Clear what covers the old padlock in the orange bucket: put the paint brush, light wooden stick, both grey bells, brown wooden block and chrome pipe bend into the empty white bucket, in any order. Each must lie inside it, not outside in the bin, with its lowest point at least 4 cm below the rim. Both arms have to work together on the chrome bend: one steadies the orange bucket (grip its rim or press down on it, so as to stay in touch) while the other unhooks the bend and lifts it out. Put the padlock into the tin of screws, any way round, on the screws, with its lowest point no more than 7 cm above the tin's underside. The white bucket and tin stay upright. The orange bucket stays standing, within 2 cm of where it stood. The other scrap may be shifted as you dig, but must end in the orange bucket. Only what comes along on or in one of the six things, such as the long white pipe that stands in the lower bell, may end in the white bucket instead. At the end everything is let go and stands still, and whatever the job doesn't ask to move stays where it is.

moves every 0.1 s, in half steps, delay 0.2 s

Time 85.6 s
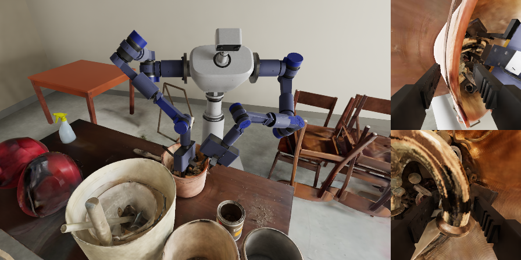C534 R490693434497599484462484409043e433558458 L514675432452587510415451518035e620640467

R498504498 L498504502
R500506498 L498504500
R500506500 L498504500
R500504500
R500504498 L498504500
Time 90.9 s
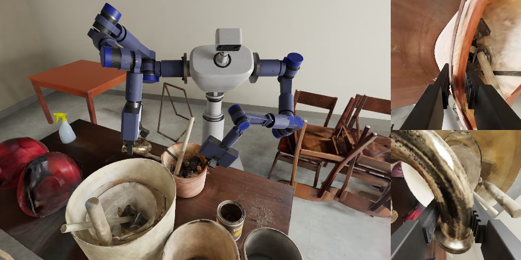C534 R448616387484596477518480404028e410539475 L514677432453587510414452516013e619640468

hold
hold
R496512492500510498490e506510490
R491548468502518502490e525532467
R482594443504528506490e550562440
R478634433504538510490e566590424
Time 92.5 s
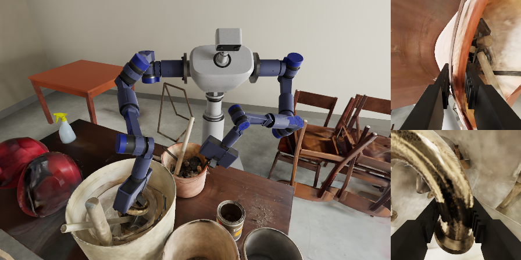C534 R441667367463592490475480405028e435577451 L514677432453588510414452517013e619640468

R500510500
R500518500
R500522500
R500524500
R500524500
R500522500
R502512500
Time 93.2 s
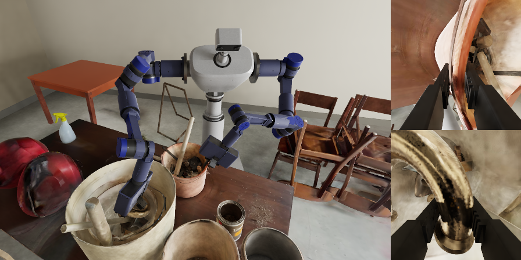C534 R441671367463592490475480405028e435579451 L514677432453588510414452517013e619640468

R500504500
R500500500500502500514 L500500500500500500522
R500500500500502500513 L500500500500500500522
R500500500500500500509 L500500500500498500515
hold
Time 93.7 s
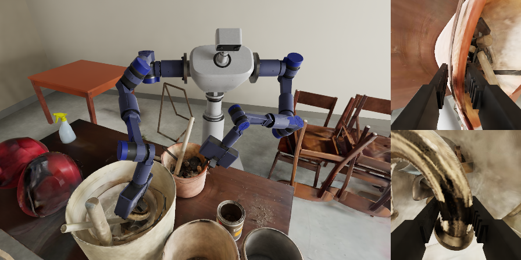C534 R441673367462592490474479406035e436581450 L514677432453588510414452518026e619640468

hold
hold
hold
R506468504 L514474498
R512436508 L528450497
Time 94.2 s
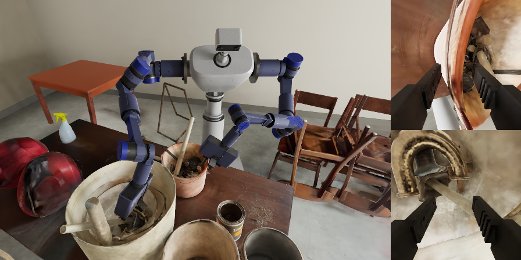C534 R441673367462592490474479406040e435580451 L514677433452587510414451518034e620640468

R507416524496500496500 L534442501
R501412542496500490500 L538444511
R512414552494500486500 L539446517
R532424557494500486500 L539448521
R529450541496500490500 L526464515
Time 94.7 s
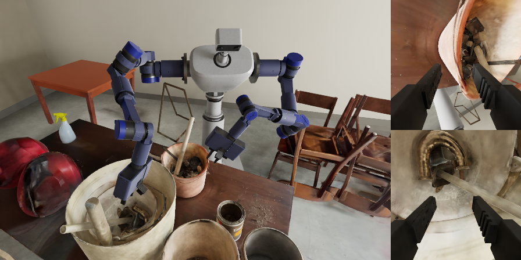C534 R442656374466593489473479406040e429566455 L521665434453588510414452518034e625637466

R517472523496500494500 L516480507
R515482517 L510486506
R515484517498500496500 L510486506
R517484517 L510486506
R517484517498500496500 L512486506
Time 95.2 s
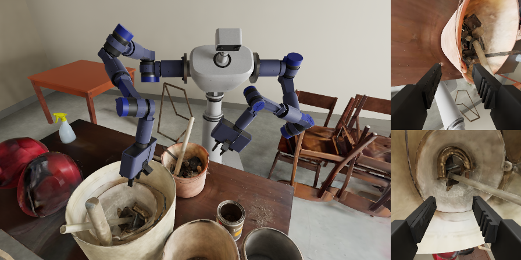C534 R448646382473595486472478407040e421553461 L527658438453588510414452518034e629636464

R517484519 L512486506
R512486514498500496500 L508488504
R514486512 L508488504
R516484515500500496500 L510486506
R517484517498500496500 L510486506
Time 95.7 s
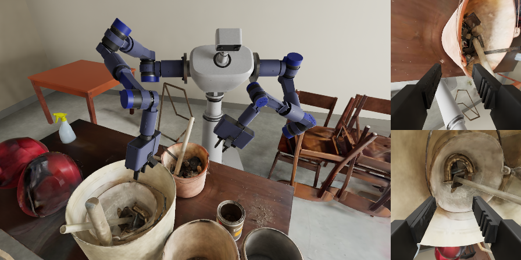C534 R452643386476596484471478407040e419549464 L529655439453588510414452518034e631635464

R517484517498500496500 L510486506
R515484517498498496500 L512486504
R515484517498500496500 L512486506
R517482517498500496500 L510486506
R514486514 L508490504
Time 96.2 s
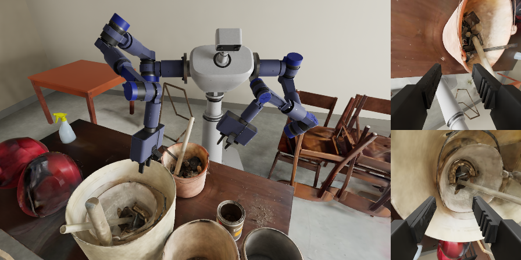C534 R457639391479596483471478407040e418546467 L532651441453588510414452518034e633634463

R514486514498500496500 L508490504
R516484515 L510486506
R515484517498500496500 L510486506
R517484517498500494500 L510486506
R517484517 L510486506
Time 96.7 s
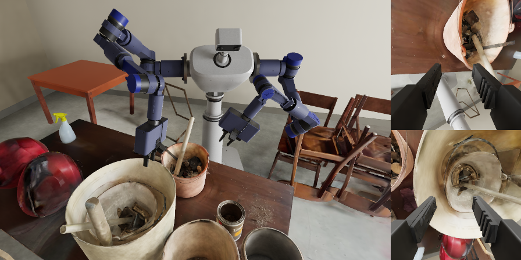C534 R461635395482597482470477407040e417542470 L534648442453588510414452518034e635634463

R517484517498500496500 L512486506
R517482517 L512486506
R512486514500500496500 L508488504
R514488514498500496500 L508488504
R516486515498500496500 L510488506
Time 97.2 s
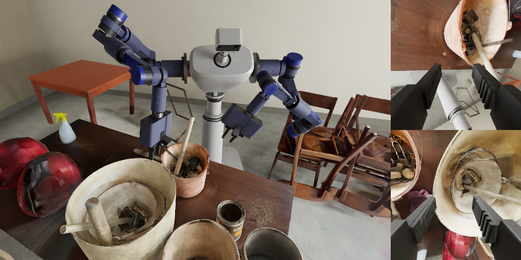C534 R465631399486597481469477408040e415539472 L537645444453588510414452518034e636632463

R517482517498500496500 L510486506
R517484517498500496500 L510486506
R517484517498500496500 L510486506
R515484517498500496500 L512486506
R515482517498500496500 L512486506
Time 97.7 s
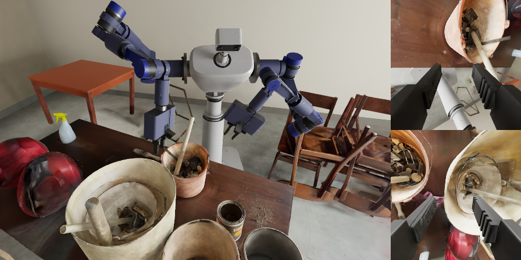C534 R469627403490597479468477408040e414537475 L540641445453588510414452518034e638631462

R514486514 L508490504
R514486514500500496500 L508490504
R516486515498500496500 L510486506
R515484517498500496500 L510486506
R517484517498498496500 L510486506
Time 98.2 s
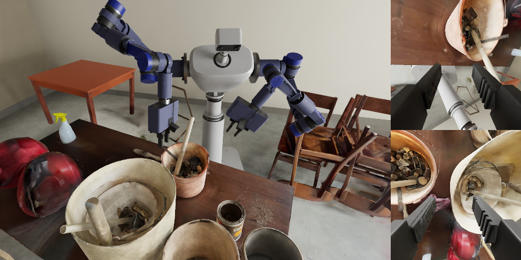C534 R473623407493597478467477408040e414534478 L542638447453588510414452518034e639630462

R517484517498500496500 L512486506
R517484517498500496500 L512486506
R515484517498500496500 L510486506
R514486514 L508488504
R512488512500500496500 L508490504
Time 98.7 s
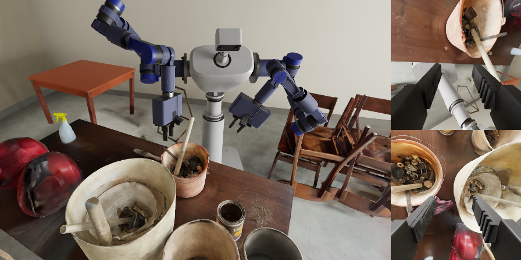C534 R478619412497597477467477409040e413532480 L545634449453588510414452518034e640629461

R512488512 L508490504
R512488510498500496500 L506492504
R512490510 L506492504
R510492510 L506492504
R508492508 L506492502
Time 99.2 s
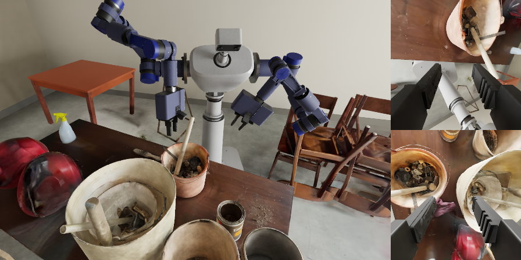C534 R481616415500597476466477409040e412530482 L547632450453588510414452518034e641628461

R508492506500500498500 L504494502
R506494506 L504494502
R506496506498500498500 L504496502
R506494506 L504496502
R504494506 L504496502
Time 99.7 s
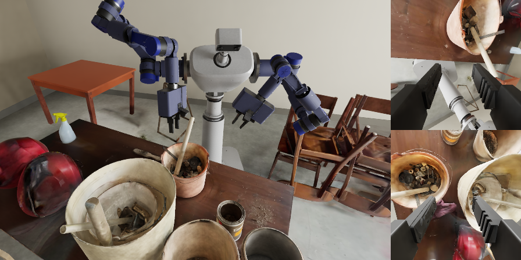C534 R483614417501597476466477409040e412529484 L548630451453588510414452518034e642627461

R504496504 L502496502
R504496504500500498500 L502496502
R504496504
R504496504 L502498500
R504498502 L502498500
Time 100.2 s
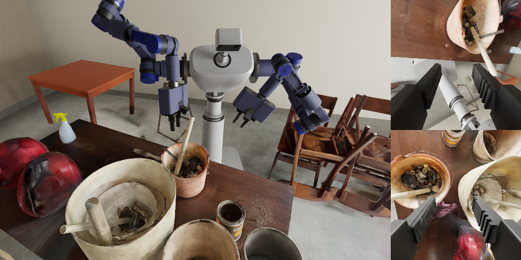C534 R484613418502597475466477409040e412528484 L549629451453588510414452518034e642627461

R502498502 L502498502
R502496504 L502498502
R504496504500500498500 L502498500
R504498502 L502496500
R504498502 L502496502
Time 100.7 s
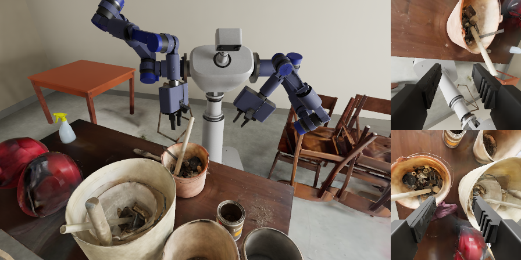C534 R485612419502597475465477409040e412528485 L549629451453588510414452518034e643626461

R504496504
R502496504 L502498500
R502498502 L502498500
R502498502
hold
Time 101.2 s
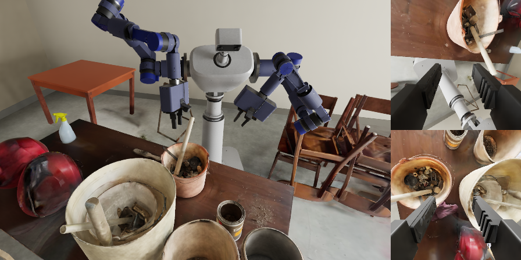C534 R486612420503597475465477409040e412528485 L550628452453588510414452518034e643626460

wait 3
R502514496498502500500e500502498
R503548484494506500500e509510484
R505594472492508502500e523520469
R511634468490508504500e538530453
R517664479488506504500e548540444
R522680497490502500500e552548442
R527682521494496494500e554552442
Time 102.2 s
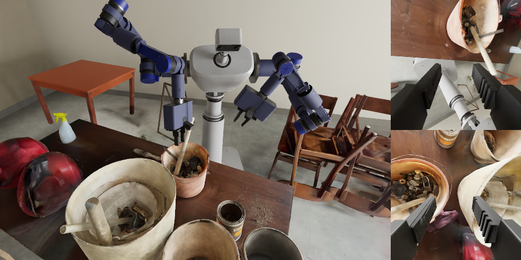C534 R488633414501595467459471414040e418532478 L550628451453588510414452518034e643626460

R531676547500490490500e552554448
R532660567506488488500e550554454
R528634575510490488500e545550461
R522598569510490490500e535538473
R513556546506492494500e520524485
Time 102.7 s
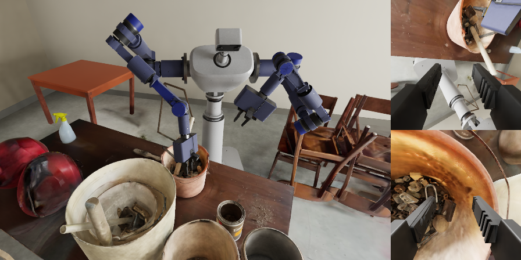C534 R496677424510594467460473413040e430545465 L550628451453588510414452518034e643626460

R503522520e508510494
R500504504
hold
hold
hold
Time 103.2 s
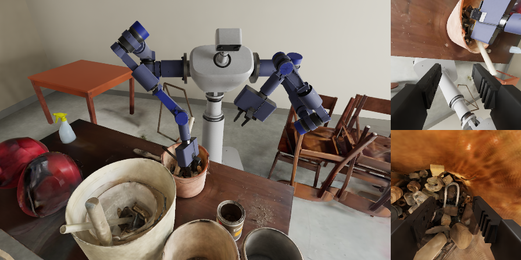C534 R498687432515594471462478410040e434550462 L550628451453588510414452518034e643626460

R500510500
R500520500
R500522500
R500522500
R502522500
R502522500
R500522500
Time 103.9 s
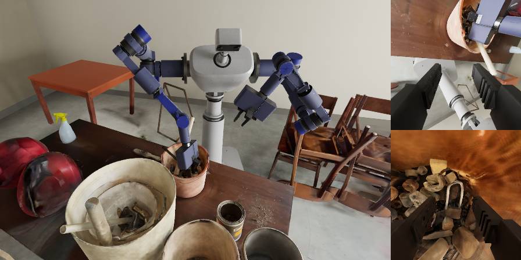C534 R498692432515595471463478410040e436553460 L550628451453588510414452518034e643626460

R500520498
R502518496
R502518496
R504518496
R504518496
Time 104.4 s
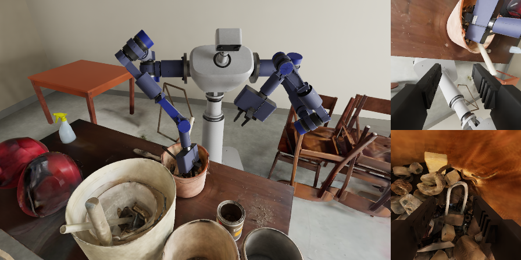C534 R498698432515595471463478410040e438557458 L550628451453588510414452518034e643626460

R502516494
R502516494
R500512498
R500500500 B500500500
hold
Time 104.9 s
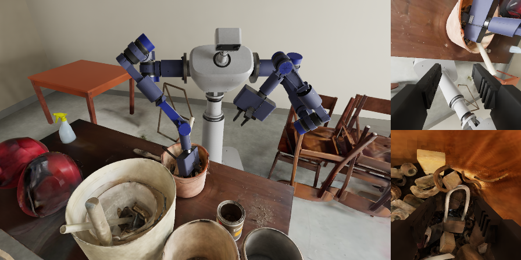C534 R499700431515594471462478410040e439559458 L549627451453588510414452519034e642625460

hold
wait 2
R500502500
R500500500
R500500498
R498500496
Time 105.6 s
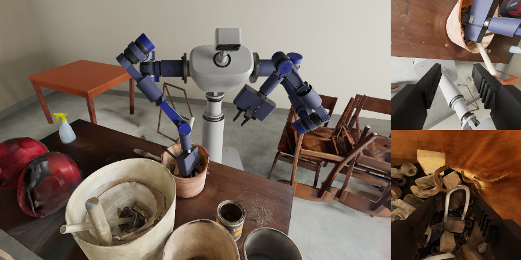C534 R499700431515594471462478410040e439559458 L549628451453588510414452519034e642625460

hold
R500502496
R500502496
R500502496
R500502496
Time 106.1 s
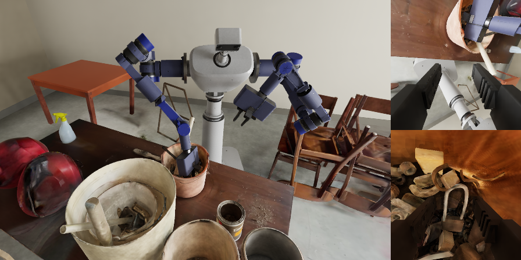C534 R499700430515595471463479410040e438559458 L549628451453588510414452519034e642625460

R500504498
R502506498
R502508498
R502506498
R500500500
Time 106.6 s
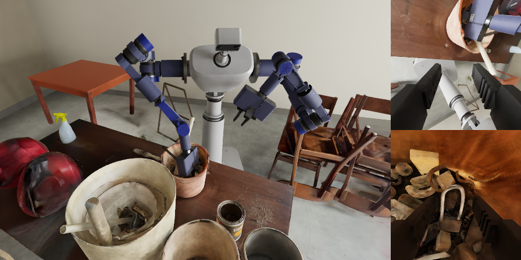C534 R498700429515595471463478410040e438559458 L549628451453588510414452519034e642625460

hold
hold
hold
R500502502502502502492
R498502502504506504492
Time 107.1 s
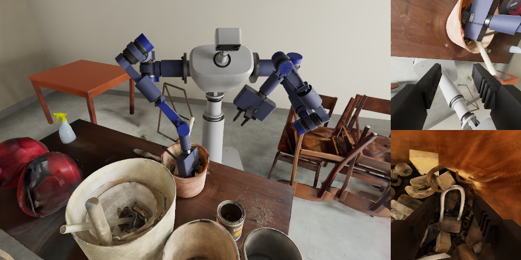C534 R498700429515595471462478410040e438559458 L549628451453588510414452519034e642625460

R498502504504508506500
R500500504504506504500
R500502504504504502500
R498504504504506504500
R498504504506506504500
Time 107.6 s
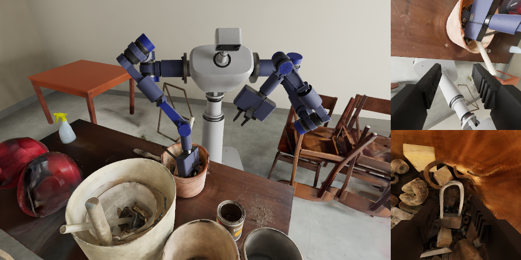C534 R497700430510596472459479411033e439559458 L549628451453588510414452519034e642626460

R498504504506506504500
R498502504504504502500
R502504502
R502506500
R502508500
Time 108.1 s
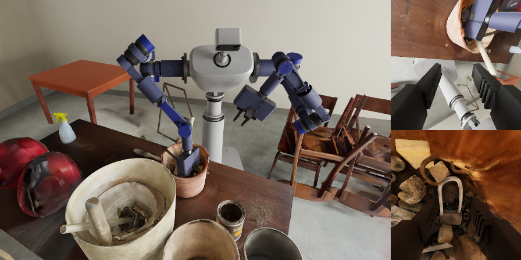C534 R496700430506597475456480413033e439560457 L549628451453588510414452519034e642626460

R502506500
R502504502
R502506500
R502506500
R502504502
R502506502
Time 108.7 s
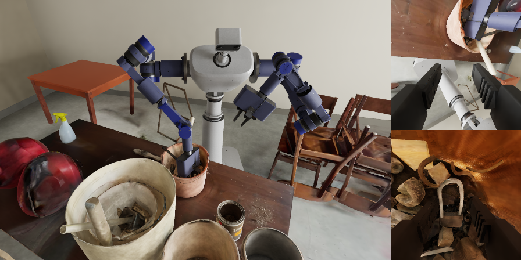C534 R497701430507597475455481413033e440561457 L549628451453588510414452519034e642626460

R502506500
R502506500
R502506500
R500508500
R500506500
hold
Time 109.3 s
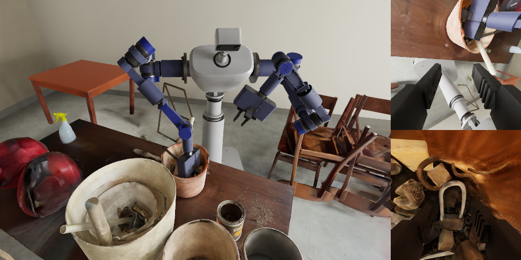C534 R497702429507597475455481413033e440562456 L549628451453588510414452519034e642626460

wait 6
R504502500
R508502500
R506502500500500500467
R502502500500500500467
R500502500502500500472
